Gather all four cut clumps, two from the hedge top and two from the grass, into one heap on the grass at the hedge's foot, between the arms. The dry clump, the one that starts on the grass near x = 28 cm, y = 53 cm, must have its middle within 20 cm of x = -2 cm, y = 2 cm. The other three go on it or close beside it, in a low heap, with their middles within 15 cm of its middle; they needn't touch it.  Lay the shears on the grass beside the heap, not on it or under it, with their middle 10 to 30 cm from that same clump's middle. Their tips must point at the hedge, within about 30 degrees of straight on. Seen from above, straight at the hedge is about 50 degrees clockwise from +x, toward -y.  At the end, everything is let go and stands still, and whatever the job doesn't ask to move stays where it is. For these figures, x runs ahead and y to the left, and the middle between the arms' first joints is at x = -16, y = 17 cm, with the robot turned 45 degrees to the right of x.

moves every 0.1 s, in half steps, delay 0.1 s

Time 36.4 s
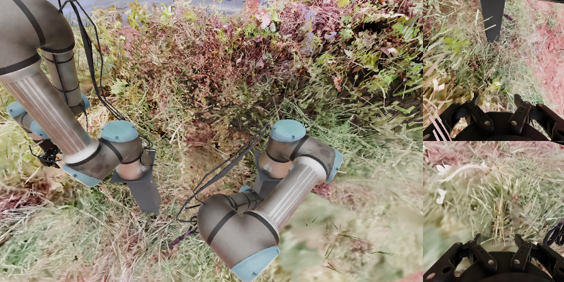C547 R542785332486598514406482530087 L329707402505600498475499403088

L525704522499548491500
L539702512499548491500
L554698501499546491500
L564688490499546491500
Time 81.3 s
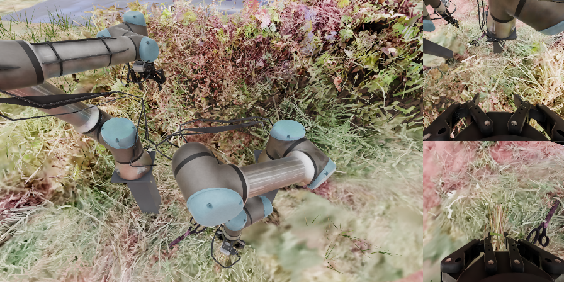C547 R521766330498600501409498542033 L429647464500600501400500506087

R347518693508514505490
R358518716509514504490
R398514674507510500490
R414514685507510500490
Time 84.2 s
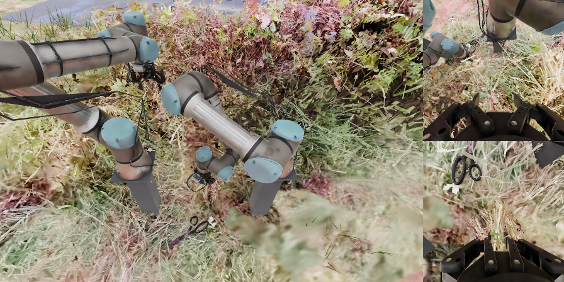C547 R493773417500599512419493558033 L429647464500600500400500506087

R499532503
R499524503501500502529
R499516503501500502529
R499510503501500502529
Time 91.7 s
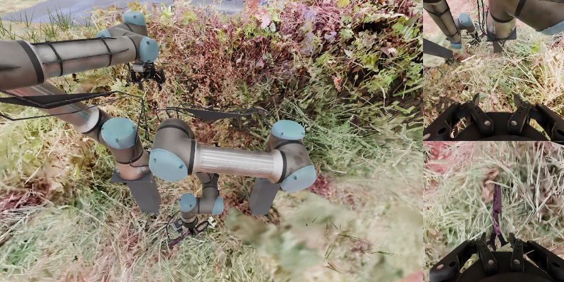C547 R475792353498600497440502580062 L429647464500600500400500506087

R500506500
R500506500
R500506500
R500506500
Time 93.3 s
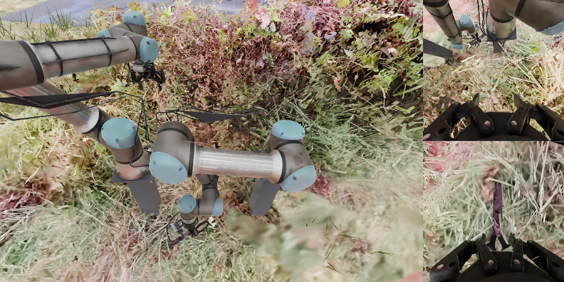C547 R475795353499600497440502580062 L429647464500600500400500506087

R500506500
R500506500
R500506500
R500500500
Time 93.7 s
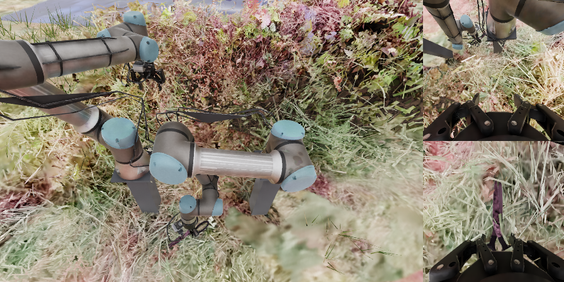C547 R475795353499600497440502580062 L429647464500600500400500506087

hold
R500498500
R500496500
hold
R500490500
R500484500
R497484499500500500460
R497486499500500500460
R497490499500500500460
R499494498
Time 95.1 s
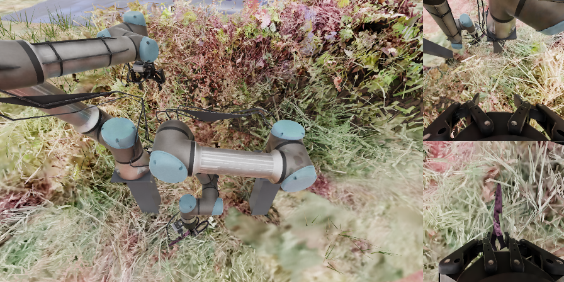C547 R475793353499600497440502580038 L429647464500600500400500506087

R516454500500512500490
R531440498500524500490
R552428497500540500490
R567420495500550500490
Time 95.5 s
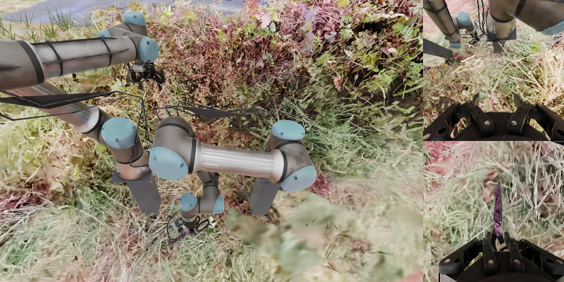C547 R477787353499600497445502583038 L429647464500600500400500506087

R571424495499556498490
R574430496499556498490
R556450497499544498490
R538468498500530500490
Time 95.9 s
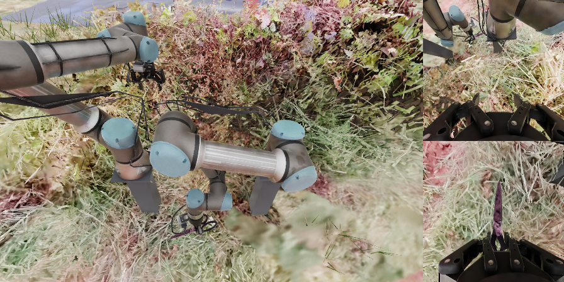C547 R485779352499600497462502593038 L429647464500600500400500506087

R522482498500516500490
R511492498500508500490
R504496500
hold
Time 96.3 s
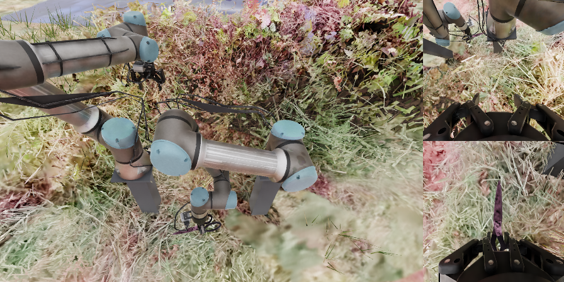C547 R489776352499600497471503596038 L429647464500600500400500506087

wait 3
R497502502500502500490
R492504507500508500490
R483504515501518502490
R473506525501532502490
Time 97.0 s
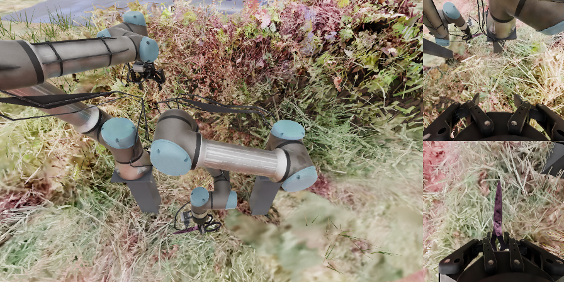C547 R488776352498600497473502596038 L429647464500600500400500506087

R463510536501544502490
R454512548502558503490
R446514558502570503490
R438514569503580505490
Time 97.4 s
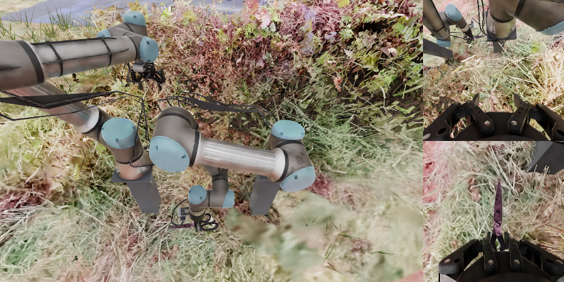C547 R484777356497600498489502599038 L429647464500600500400500506087

R435516578503590505490
R431516587503596505490
R430516597501602506490
R429516604502608508490
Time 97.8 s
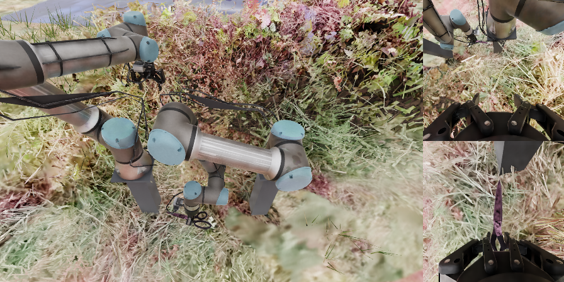C547 R476778365494600501525501597038 L429647464500600500400500506087

R430514609502610508490
R431514615501612509490
R435514618502612511490
R439512617502610511490
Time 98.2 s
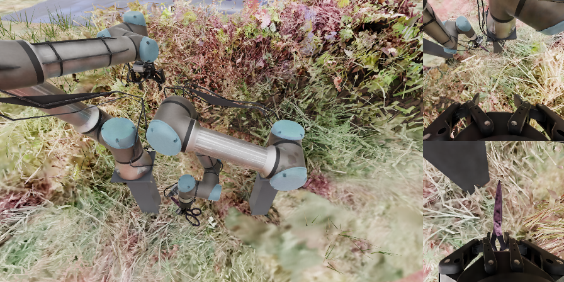C547 R467780378492600505565502576038 L429647464500600500400500506087

R445512616500606512490
R450510613500600512490
R456510607500594512490
R462508601499586510490
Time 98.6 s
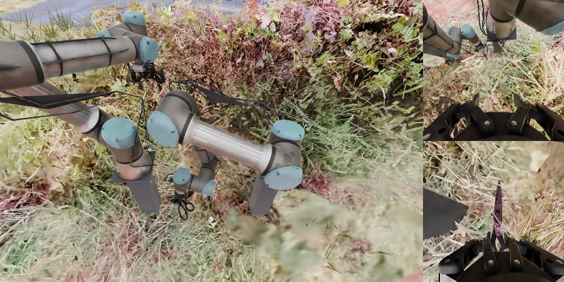C547 R459781393490599510593506535038 L429647464500600500400500506087

R470506590501576509490
R476506577500566507490
R481506562500552507490
R488504547500538504490
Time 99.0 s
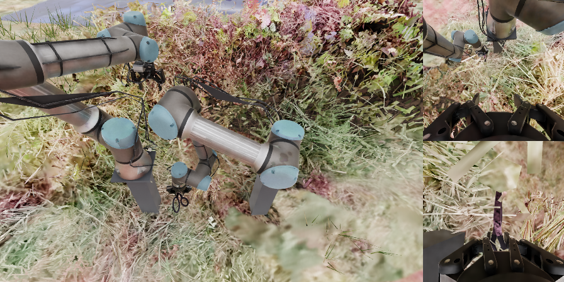C547 R455781403489599513599510505038 L429647464500600500400500506087

R494504529499524503490
R499504517501514502490
R501504509500508500490
R500504504
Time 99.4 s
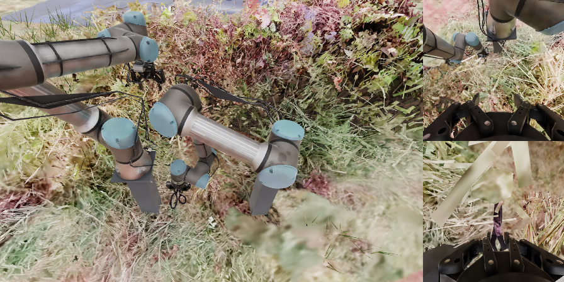C547 R454781407489598514599511496038 L429647464500600500400500506087

R501504502
hold
hold
hold
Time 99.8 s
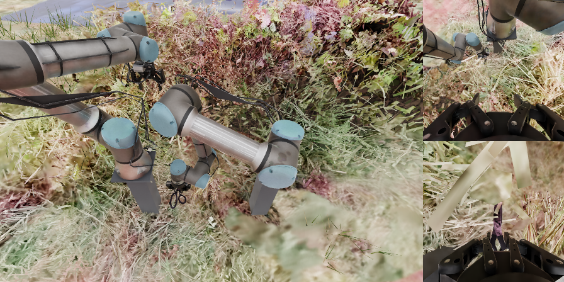C547 R454782407490598514599511494038 L429647464500600500400500506087

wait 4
R502506499
R501514497
R501522497
R501526497
R499530498
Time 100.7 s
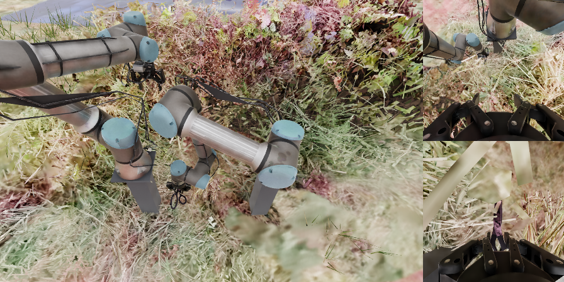C547 R455783407490598514599511494038 L429647464500600500400500506087

R500532500
R498532501
R497532502
R497524502500500500519
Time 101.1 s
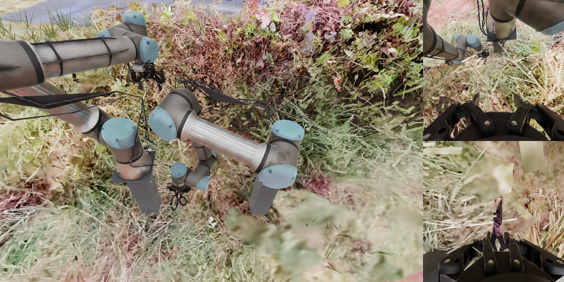C547 R455787407490598514599511494038 L429647464500600500400500506087

R497518502500500500519
R498510501500500500519
R498506501500500500519
R500502500500500500519
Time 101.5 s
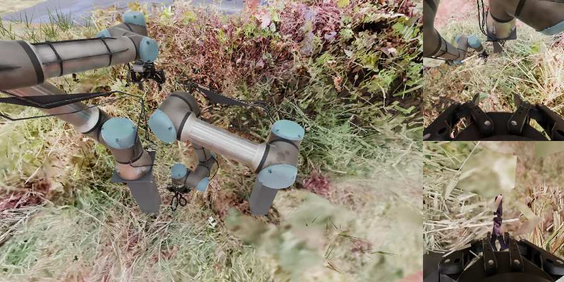C547 R455789407490598514599511494045 L429647464500600500400500506087

R500500500500500500505
R500476500
R500452500
R509410499500500500509
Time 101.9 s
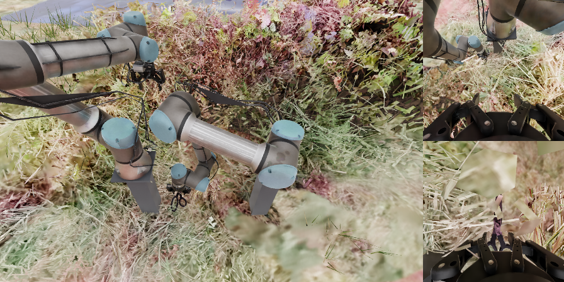C547 R455789407490598514599511495057 L429647464500600500400500506087

R516374500501500502509
R530350499501500502522
R541338499500500500522
R543350498500500500525
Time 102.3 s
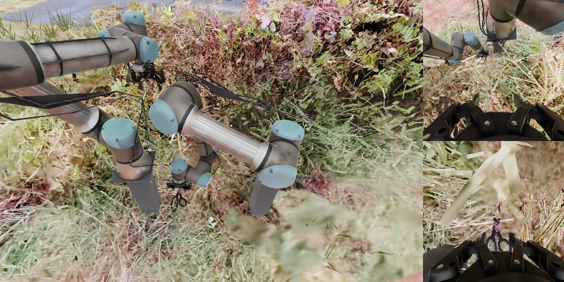C547 R456776407490598514599511495064 L429647464500600500400500506087

R540368497500500500521
R530406499500500500514
R520440498498500501508
R511466498
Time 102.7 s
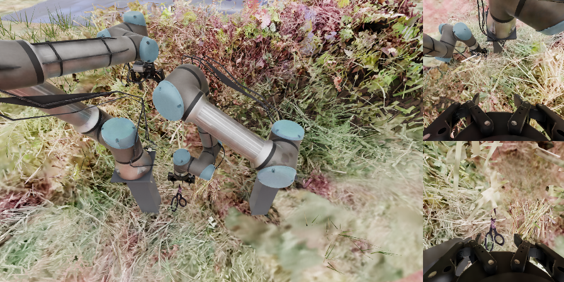C547 R461760407490598515599511495087 L429647464500600500400500506087

R504482500
R502490499
R500494500
R500496500
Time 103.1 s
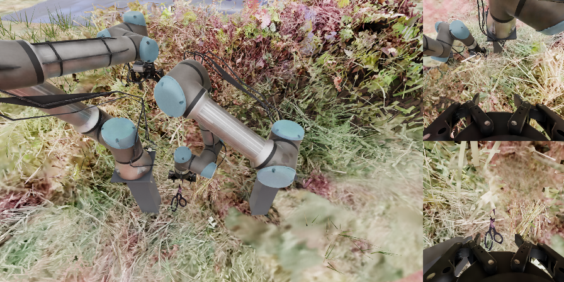C547 R462758407490599514599511494087 L429647464500600500400500506087

hold
hold
hold
hold
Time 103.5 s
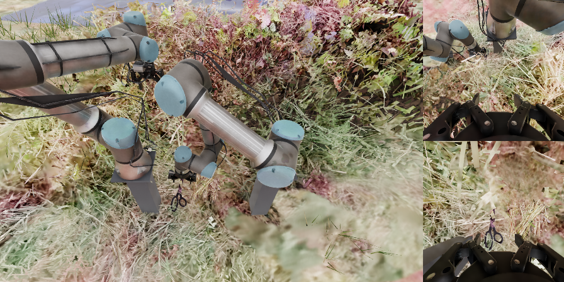C547 R462757407490599514599511494087 L429647464500600500400500506087

hold
hold
hold
hold
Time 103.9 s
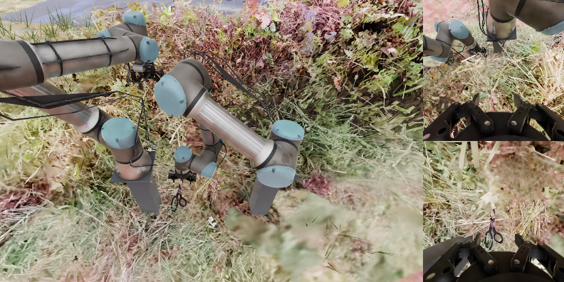C547 R462757407490599514599511494087 L429647464500600500400500506087

hold
hold
hold
hold
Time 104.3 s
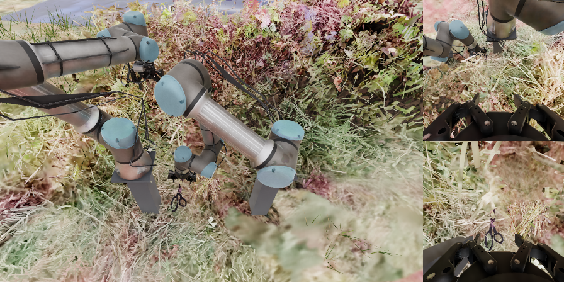C547 R462757407489598514599511494087 L429647464500600500400500506087

hold
hold
hold
hold
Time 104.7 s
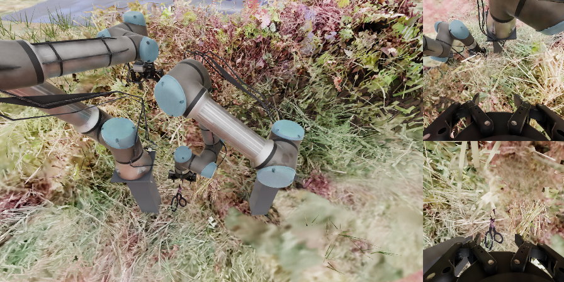C547 R462757407490598514599511494087 L429647464500600500400500506087

done
